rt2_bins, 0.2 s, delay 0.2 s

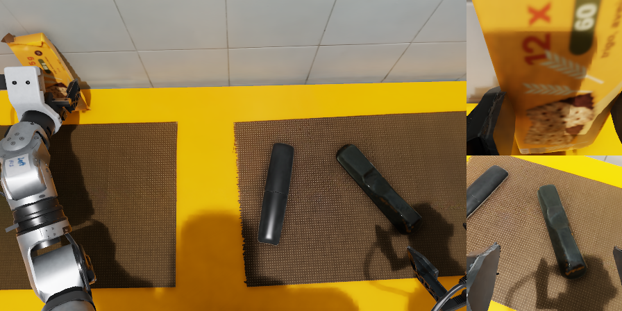R 169 -280 175, 74 30 -60, 38 -93 0, 80. L 440 317 79, 88 3 -48, 4 -100 0, 58. Camera 149 0 701, 25 0 -97, 1 -100 0

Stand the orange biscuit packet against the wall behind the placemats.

0 128 128 128 128 128 128 0 128 128 128 128 128 128 24
